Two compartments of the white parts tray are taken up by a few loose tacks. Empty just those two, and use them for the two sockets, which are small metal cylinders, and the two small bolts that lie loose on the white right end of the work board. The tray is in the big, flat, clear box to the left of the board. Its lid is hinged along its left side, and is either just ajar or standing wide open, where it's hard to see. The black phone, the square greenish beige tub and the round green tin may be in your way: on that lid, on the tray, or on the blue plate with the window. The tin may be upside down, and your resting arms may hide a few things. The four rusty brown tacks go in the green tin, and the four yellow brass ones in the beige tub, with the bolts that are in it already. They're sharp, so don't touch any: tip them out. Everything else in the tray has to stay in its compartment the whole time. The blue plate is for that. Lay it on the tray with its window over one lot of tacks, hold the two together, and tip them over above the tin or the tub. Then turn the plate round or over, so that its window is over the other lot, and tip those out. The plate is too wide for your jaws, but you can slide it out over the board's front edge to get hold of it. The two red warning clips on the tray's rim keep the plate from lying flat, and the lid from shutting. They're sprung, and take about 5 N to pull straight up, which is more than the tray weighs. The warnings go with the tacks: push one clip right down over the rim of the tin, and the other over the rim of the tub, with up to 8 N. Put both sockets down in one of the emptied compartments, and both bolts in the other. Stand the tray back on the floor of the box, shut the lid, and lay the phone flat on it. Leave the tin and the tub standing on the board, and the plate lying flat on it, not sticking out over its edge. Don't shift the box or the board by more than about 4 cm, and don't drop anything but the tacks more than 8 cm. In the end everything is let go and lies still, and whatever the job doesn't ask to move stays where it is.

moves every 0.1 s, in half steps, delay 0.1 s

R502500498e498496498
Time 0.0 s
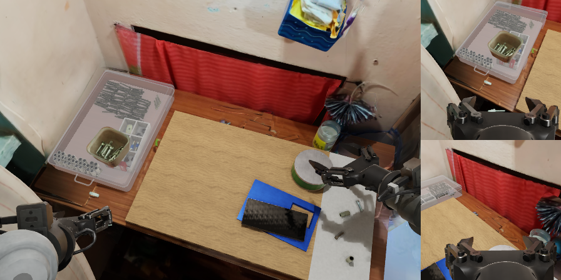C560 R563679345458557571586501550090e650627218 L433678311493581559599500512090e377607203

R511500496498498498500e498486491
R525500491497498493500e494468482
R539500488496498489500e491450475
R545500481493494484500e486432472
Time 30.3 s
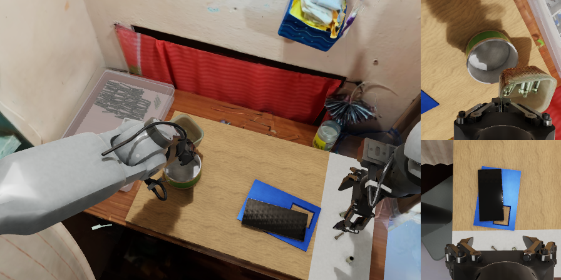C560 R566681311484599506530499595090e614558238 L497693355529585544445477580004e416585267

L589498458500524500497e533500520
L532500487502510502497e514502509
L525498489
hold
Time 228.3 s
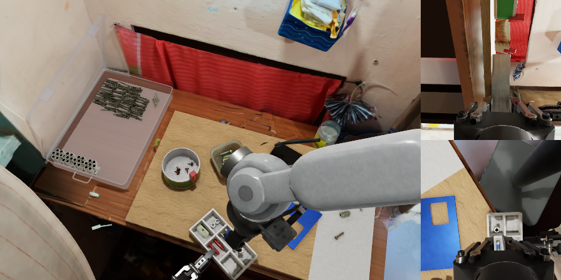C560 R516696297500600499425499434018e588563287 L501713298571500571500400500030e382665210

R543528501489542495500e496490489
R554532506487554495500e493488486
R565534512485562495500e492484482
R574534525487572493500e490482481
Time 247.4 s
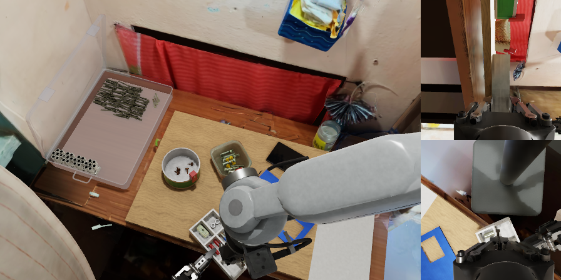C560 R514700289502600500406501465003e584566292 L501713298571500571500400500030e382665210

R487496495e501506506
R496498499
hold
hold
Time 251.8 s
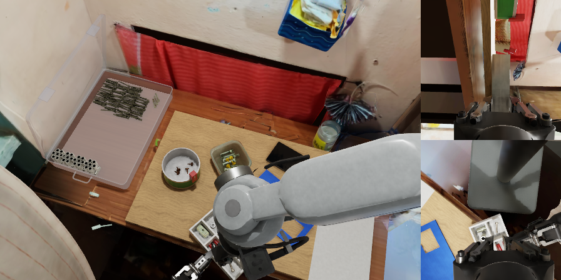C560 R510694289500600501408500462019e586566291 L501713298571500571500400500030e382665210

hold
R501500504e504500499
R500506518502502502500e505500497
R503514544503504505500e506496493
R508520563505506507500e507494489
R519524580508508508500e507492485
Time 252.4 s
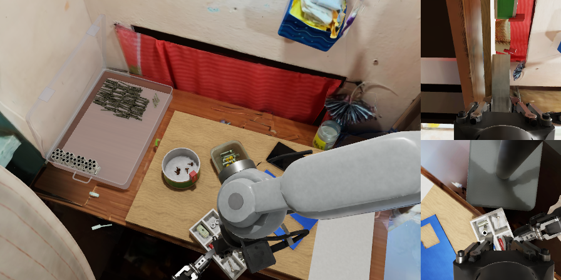C560 R510696294497600502407498463019e586565290 L501713298571500571500400500030e382665210

R533528591509508506500e508490483
R550530599509508506500e506488483
R569532604509508504500e507488479
R590532600508506502500e507486479
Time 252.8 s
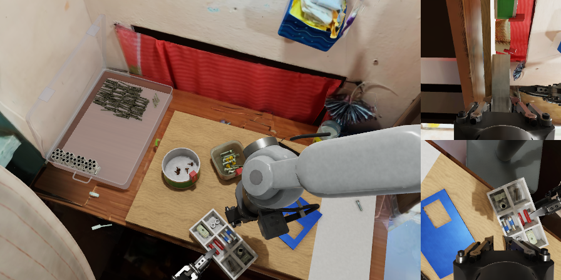C560 R517702313491599509406495466019e588563287 L501713298571500571500400500030e382665210

R609528592506506499500e509486477
R628524580505506497500e509486477
R640522562501506496500e510486476
R652518544497508495500e507488477
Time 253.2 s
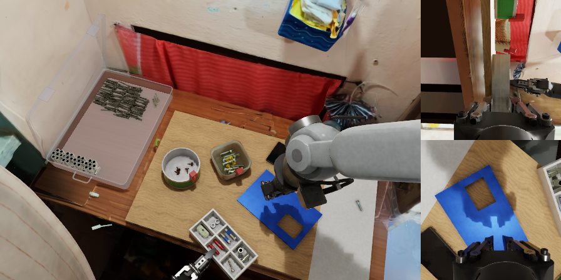C560 R538707330491599513406495467019e589561283 L501713298571500571500400500030e382665210

R658514525495508493500e507488477
R658508507494508492500e507488477
R648502488491508494500e507490479
R638498480489508493500e506492481
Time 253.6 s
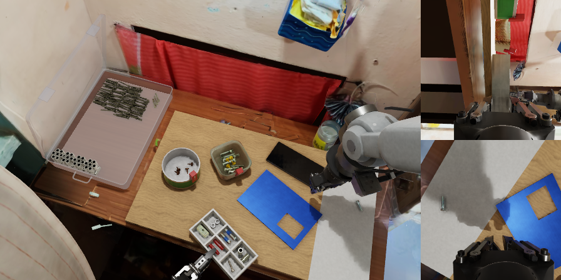C560 R568710333495600508405497470019e591558279 L501713298571500571500400500030e382665210

R621496474489508493500e505494485
R598496473493508494500e505494487
R571496475495506497500e505496489
R541496482497504497500e503498495
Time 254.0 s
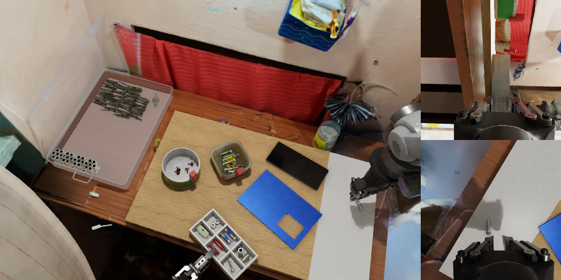C560 R590710328499600502403499475019e592557276 L501713298571500571500400500030e382665210

R518498494e500500498
R504500499
hold
hold
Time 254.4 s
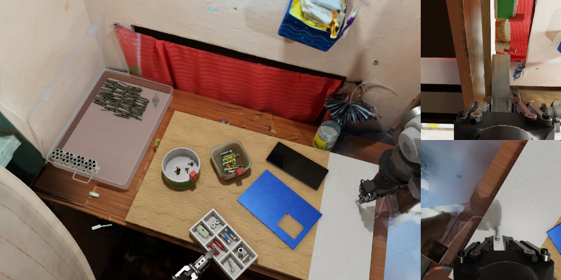C560 R594709326500600501403500476019e592557276 L501713298571500571500400500030e382665210

hold
R502516500498498500500e505508513
R502544500498496500500e511524533
R498552500500494502500e514528538
R497532493e510516521
R497510495
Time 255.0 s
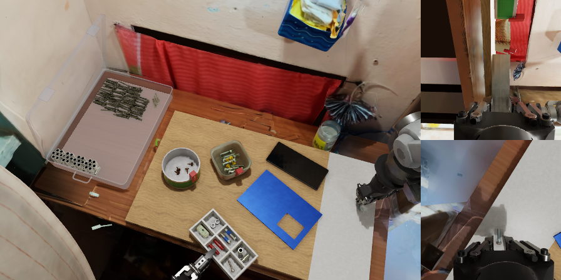C560 R595716326500600501404500473019e593560280 L501713298571500571500400500030e382665210

hold
hold
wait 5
R498500502500500500481
R498500502500500500481
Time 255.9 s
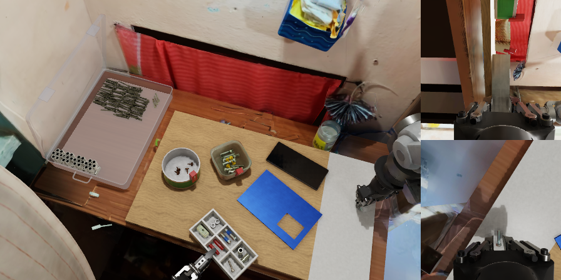C560 R594717326500600500404500473015e594561281 L501713298571500571500400500030e382665210

R498500502500500500489
hold
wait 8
R500468502e495484476
R500410502e484456433
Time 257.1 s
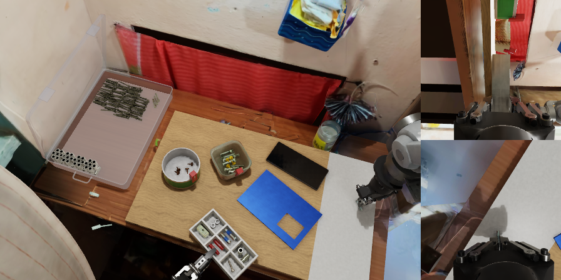C560 R594716326500600500404499473004e593560279 L501713298571500571500400500030e382665210

R501392504e482450416
R504434509e491470449
R503480505
hold
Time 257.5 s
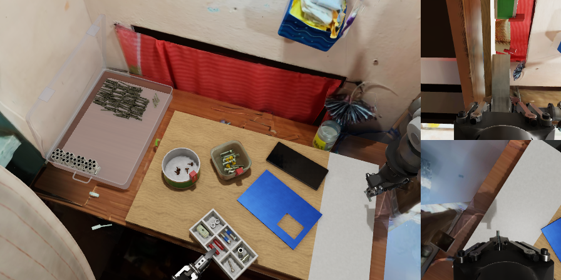C560 R594701327500600501404500473004e591554269 L501713298571500571500400500030e382665210

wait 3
R490500500500498500497e500500500
R460502503502492502497e496498501
R418506508505484505497e491498504
R382508506507476506497e484498507
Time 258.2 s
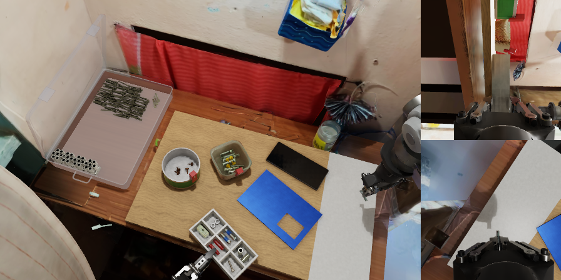C560 R589701327499600502405499470004e591553269 L501713298571500571500400500030e382665210

R352508493509470506497e482498508
R331508478508464508497e477498509
R321508456508462508497e475498513
R323506438508460508497e473498512
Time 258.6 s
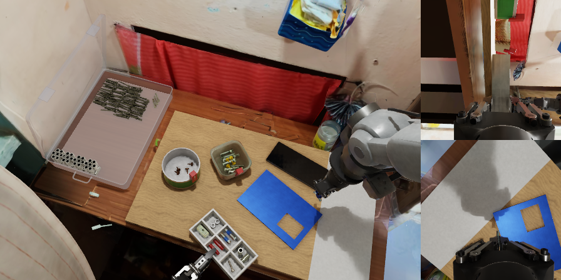C560 R559703326493599508413498451004e587553271 L501713298571500571500400500030e382665210

R332504415506460508497e473498512
R350502403505462505497e472500514
R373502392505462503497e475500513
R397500391505466503497e475500511
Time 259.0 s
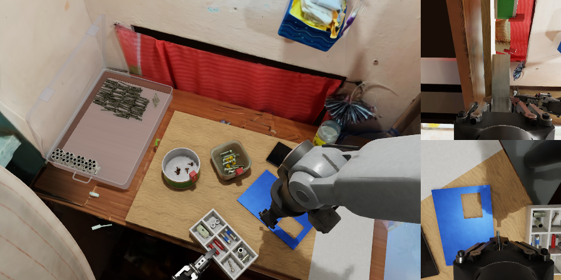C560 R527703311486598511429498430004e582553273 L501713298571500571500400500030e382665210

R421500396503470503497e477500509
R444500412502474500497e481502510
R464500432502482500497e486502509
R479500458502490500497e491500504
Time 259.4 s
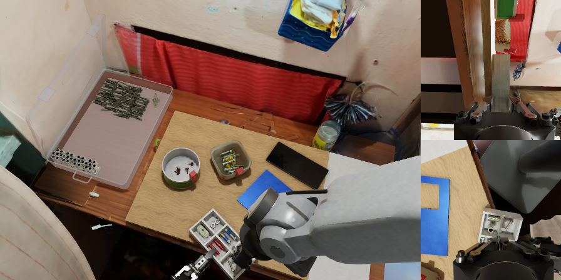C560 R513703293482598511443499418004e578553275 L501713298571500571500400500030e382665210

R494502480e495500503
R499502494
hold
hold
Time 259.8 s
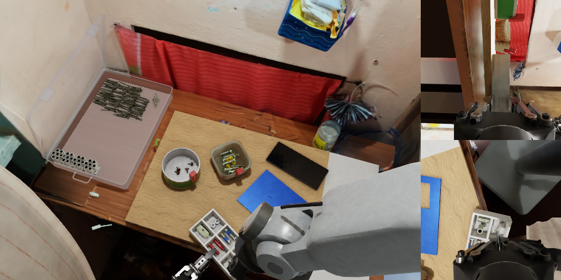C560 R511703289482598511446500416004e577553275 L501713298571500571500400500030e382665210

hold
R498506500
R496510499498498502496
R498510500e515520532
R498510502e519524535
R494512499
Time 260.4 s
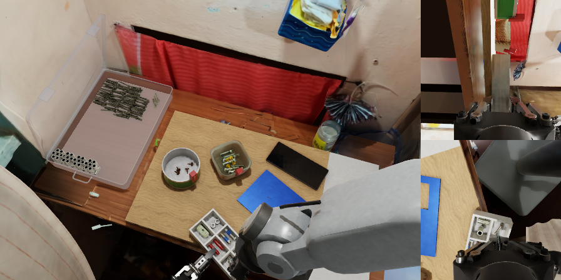C560 R511705289482598511447500415004e578555279 L501713298571500571500400500030e382665210

R496510501
R500510502
R499512504e506518526
R502510502e510520527
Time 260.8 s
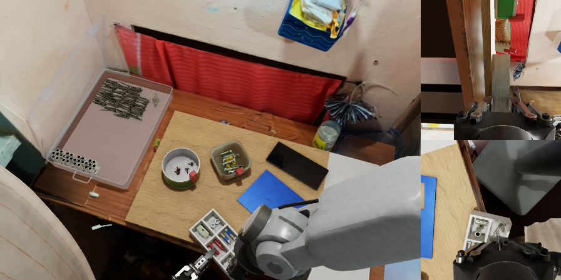C560 R511707289482598510447499415004e578557283 L501713298571500571500400500030e382665210

R496510499
R496512501
R498510502
R502510502
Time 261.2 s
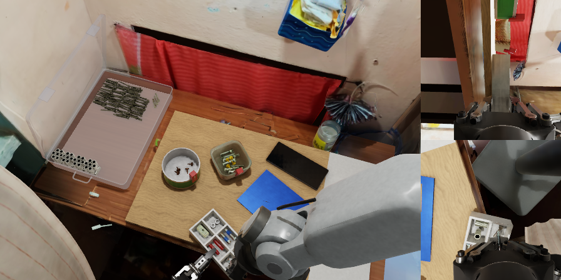C560 R510709289481598510447499415005e579560287 L501713298571500571500400500030e382665210

R502512502e503518521
R502512502e507520524
R496510499
R496512501
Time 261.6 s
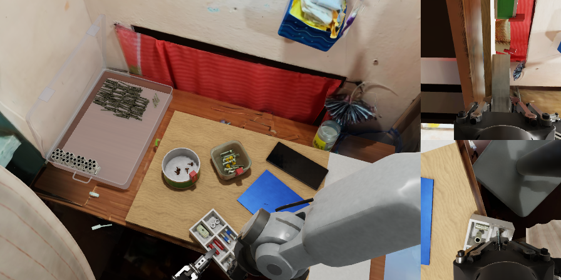C560 R511711289482598510447499415005e579563290 L501713298571500571500400500030e382665210

R498510502
R502506502
R501502504
hold
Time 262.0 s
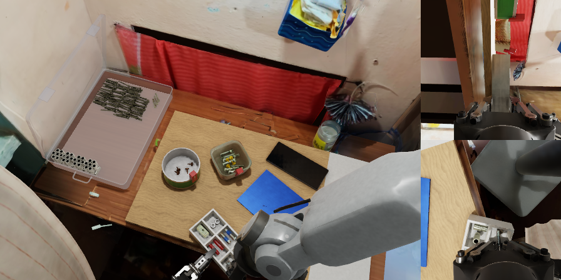C560 R510713288481598510447499415005e578564291 L501713298571500571500400500030e382665210

hold
hold
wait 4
R500498500500500500514
R500498500500500500509
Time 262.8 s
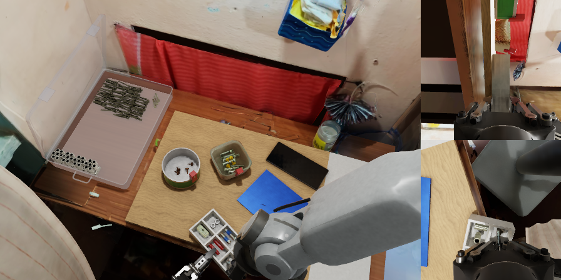C560 R510713289481598510447499415005e579563291 L501713298571500571500400500030e382665210

R500458500500500500507
R500420500
R488436508
R488474506503500505500
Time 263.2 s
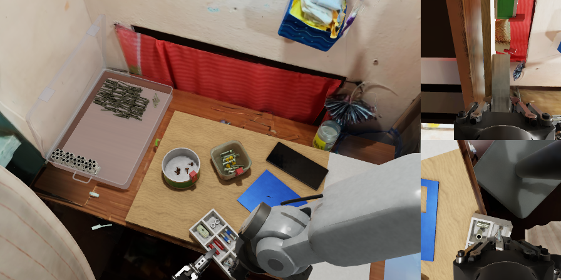C560 R511705289483598510447499415013e583560285 L501713298571500571500400500030e382665210

R497496497
R498498498
R498498498
R498498498
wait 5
R500500500500502500500e496498499
R503500507500510500500e497496497
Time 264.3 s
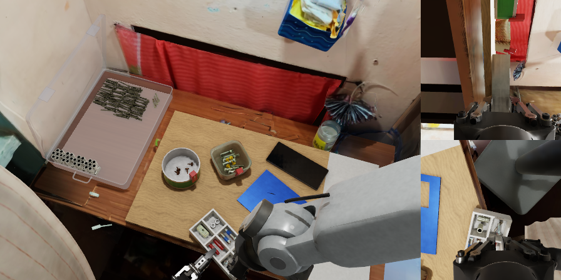C560 R511703289481598510446499416013e585559283 L501713298571500571500400500030e382665210

R506500520500518500500e495496497
R511502533498528500500e495496495
R514502546498536500500e495494495
R522500558498544500500e494494492
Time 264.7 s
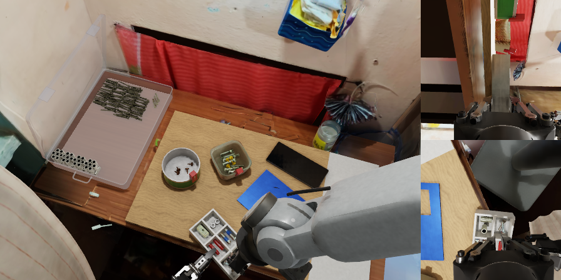C560 R512703293483598511434497425013e585558282 L501713298571500571500400500030e382665210

R528500566498552500500e494492488
R537498574500558498500e494492488
R546498578500564498500e494492488
R554496580500568498500e493490486
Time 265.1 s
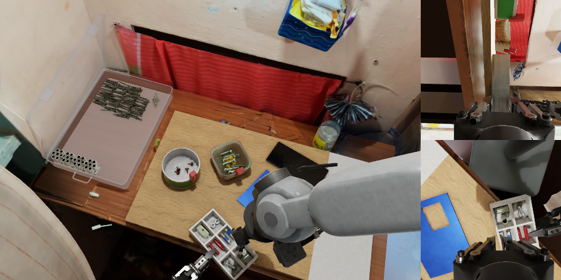C560 R518703305488598515410495456013e584557280 L501713298571500571500400500030e382665210

R564494580498572498500e493490486
R572490580498576498500e493490484
R581488578500578498500e493490484
R585486568500578498500e492488482
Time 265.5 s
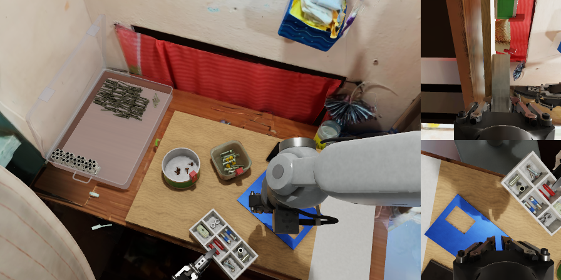C560 R531702319497599517400496509013e583555277 L501713298571500571500400500030e382665210

R589484559498580498500e491490484
R589480553498580498500e491490484
R585476544498578500500e493490484
R578474534498574502500e494490482
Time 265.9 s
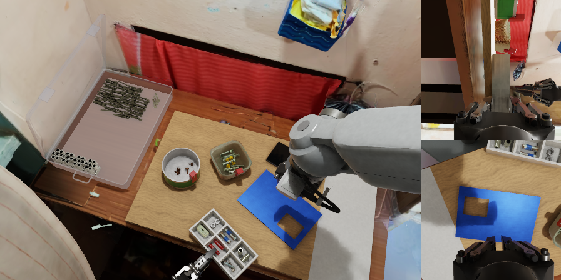C560 R548699329506599513422497562013e582553274 L501713298571500571500400500030e382665210

R572474528498572502500e493490484
R565474523497568503500e493492486
R553474520497564505500e493492486
R547472517497560505500e493492486
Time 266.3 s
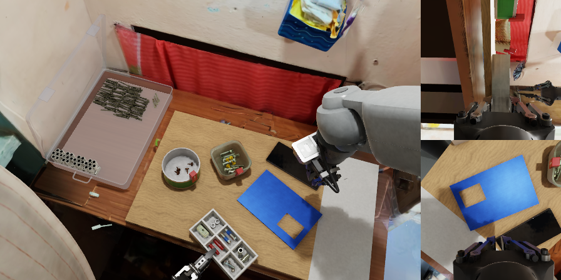C560 R560694333508600506463498593013e581552271 L501713298571500571500400500030e382665210

R538472515499552506500e495492487
R530474513498546508500e495494487
R522478511498538508500e496496491
R520480513499530504500e495496493
